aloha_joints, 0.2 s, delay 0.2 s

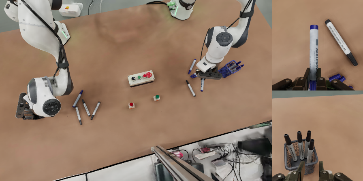R joints 51 44 -55 -106 -8 114 108, 555 -646 141, -29 -67 -68, -95 29 12, 30. L joints -15 22 4 -122 18 153 0, 614 430 78, 20 10 -97, -42 -89 -18, 15. Camera 827 -93 951, -26 7 -96, 24 97 0
[-0.268, 0.392, 0.063, -2.134, 0.316, 2.677, -0.001, 0.17, 0.897, 0.776, -0.962, -1.853, -0.143, 1.989, 1.891, 0.34]

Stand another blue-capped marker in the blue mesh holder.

[-0.327, 0.298, 0.143, -2.192, 0.561, 2.602, 0.062, 0.00, 0.837, 0.673, -0.879, -1.853, -0.087, 1.984, 1.670, 0.34]
